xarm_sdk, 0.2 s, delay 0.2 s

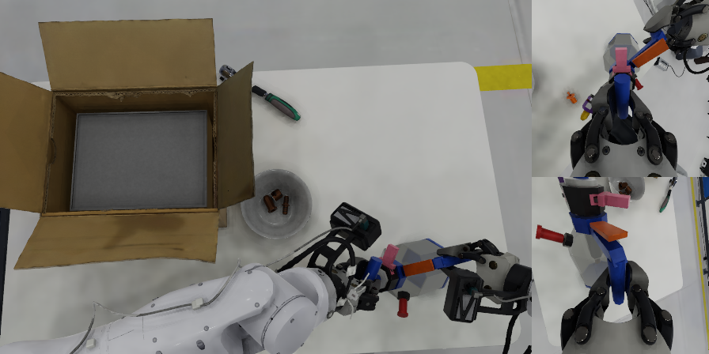R 352 -282 157, 42 62 -66, 89 -17 41, 17. L 320 -150 185, 12 -69 -72, -58 -64 51, 19. Camera 302 16 970, 24 -2 -97, -6 -100 0
right.set_servo_cartesian([351.6, -281.6, 157.0, 148.0, -39.0, 100.4])
right.set_gripper_position(135)
left.set_servo_cartesian([319.8, -150.5, 184.6, 144.5, -28.3, -23.4])
left.set_gripper_position(149)

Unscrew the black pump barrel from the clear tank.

right.set_servo_cartesian([351.1, -280.8, 157.5, 148.0, -39.2, 100.5])
right.set_gripper_position(0)
left.set_servo_cartesian([322.3, -145.6, 182.3, 144.8, -27.9, -22.9])
left.set_gripper_position(0)
